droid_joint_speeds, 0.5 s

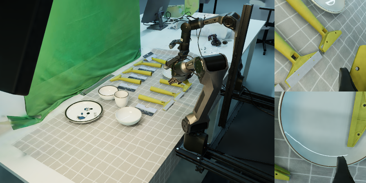R joints 2 98 -70 -3 61 -7, 321 -278 102, 0 2 -100, 17 -99 -2, 38. L joints -38 73 -34 -75 30 59, 186 15 147, 19 -79 -58, -65 -54 52, 27. Camera -250 1087 746, 48 -71 -52, -83 -56 0

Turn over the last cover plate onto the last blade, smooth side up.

[0.01, 0.14, -0.07, -0.11, 0.00, 0.17, 0.62, -0.05, 0.17, -0.03, 0.12, -0.09, 0.58, 0.78]
